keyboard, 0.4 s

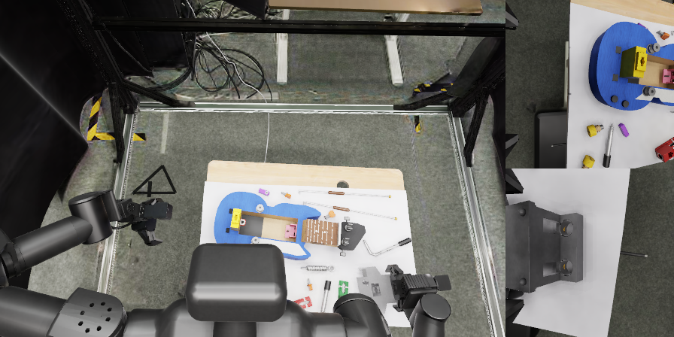R 505 1313 56, -1 100 -1, 8 -1 -100, 106. L -270 1173 248, 42 91 -1, -2 0 -100, 107. Camera 1364, 2 93 36, 100 -2 0

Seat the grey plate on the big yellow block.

R> f10
